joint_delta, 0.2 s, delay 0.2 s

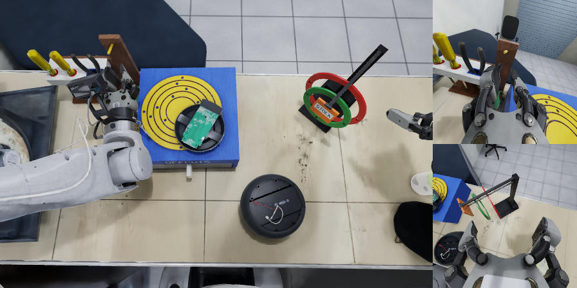R joints -59 -24 103 -121 -15 13 79, 457 -348 296, 79 22 -58, 27 -96 0, 121. L joints -30 -51 57 -108 -72 29 73, 588 286 187, 98 19 -2, 19 -96 20, 17. Camera 240 37 753, 28 0 -96, 1 -100 0

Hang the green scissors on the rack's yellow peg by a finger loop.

L534483485529497491533493
